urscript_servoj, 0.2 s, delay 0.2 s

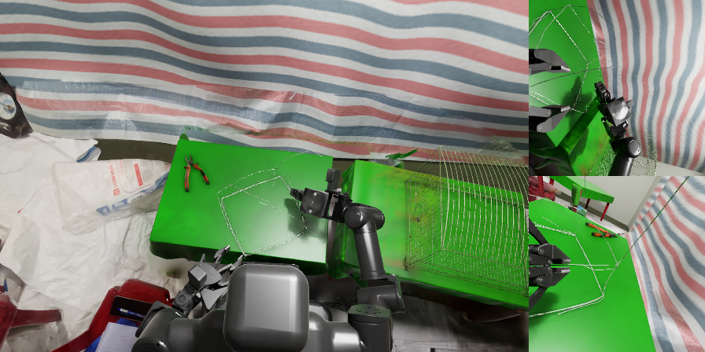R joints -17 -22 10 -83 -61 59 13, 530 -109 105, 47 74 -48, 28 -64 -71, 4. L joints 63 26 0 -151 11 10 -17, 258 101 227, 76 -62 -22, -62 -78 5, 45. Camera 15 4 1340, 43 0 -90, 2 -100 1
servoj([-0.2898, -0.3759, 0.1796, -1.4448, -1.0625, 1.0310, 0.2271]) # right
rq_move(246) # right
servoj([1.0942, 0.4495, 0.0048, -2.6297, 0.1931, 0.1799, -0.2965]) # left
rq_move(146) # left

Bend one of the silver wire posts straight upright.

rq_move(254) # right
servoj([1.1757, 0.4517, 0.0618, -2.6387, 0.2074, 0.1194, -0.3157]) # left
